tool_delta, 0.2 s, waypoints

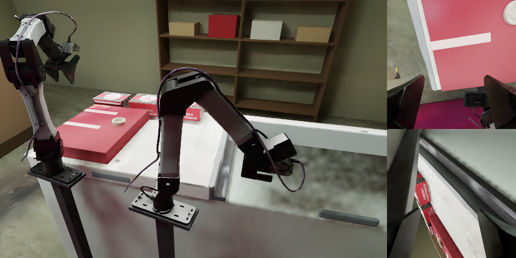R 203 511 721, 24 54 81, -16 84 -51, 81. L -564 321 1034, 19 89 42, 92 -1 -39, 86. Camera 603, 0 48 88, 100 -1 0

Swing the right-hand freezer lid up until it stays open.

R496464490507498496506 L500500500500500500501
